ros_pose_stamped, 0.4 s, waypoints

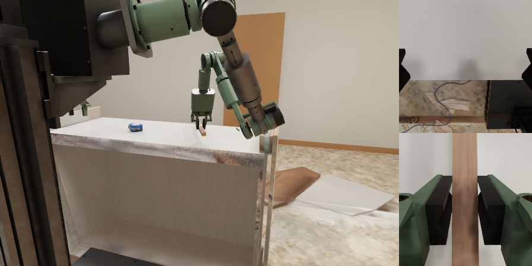R 439 -235 76, 45 20 -87, 41 -91 0, 18. L 406 446 89, 0 -3 -100, 2 -100 3, 75. Camera -641 -582 335, 92 30 -25, 31 -95 0
right_pose: {position: {x: 0.4392, y: -0.2353, z: 0.0765}, orientation: {x: -0.945, y: -0.204, z: -0.250, w: 0.054}}
right_gripper: {position: 0.0180}
left_pose: {position: {x: 0.4063, y: 0.4457, z: 0.0891}, orientation: {x: 1.000, y: 0.008, z: 0.000, w: 0.014}}
left_gripper: {position: 0.0754}

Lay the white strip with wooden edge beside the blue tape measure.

right_pose: {position: {x: 0.4370, y: -0.0912, z: 0.0820}, orientation: {x: -0.937, y: -0.234, z: -0.251, w: 0.060}}
right_gripper: {position: 0.0000}
left_pose: {position: {x: 0.4078, y: 0.4440, z: 0.0892}, orientation: {x: 1.000, y: 0.008, z: 0.000, w: 0.014}}
